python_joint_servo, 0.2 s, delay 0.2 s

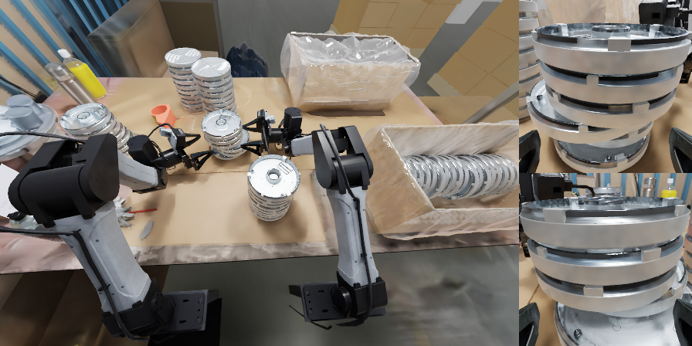R joints 9 147 96 40 -78 -11, 517 17 82, 5 100 -4, 100 -5 0, 97. L joints 12 130 58 63 68 6, 480 171 81, 55 -83 -6, -83 -55 3, 97. Camera 52 2 548, 54 -5 -84, -6 -100 3
right.servo_j([0.154, 2.570, 1.676, 0.699, -1.366, -0.187])
right.gripper.move(0.097)
left.servo_j([0.207, 2.271, 1.017, 1.099, 1.193, 0.113])
left.gripper.move(0.097)

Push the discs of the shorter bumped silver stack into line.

right.gripper.move(0.098)
left.servo_j([0.203, 2.272, 1.021, 1.122, 1.185, 0.111])
left.gripper.move(0.098)
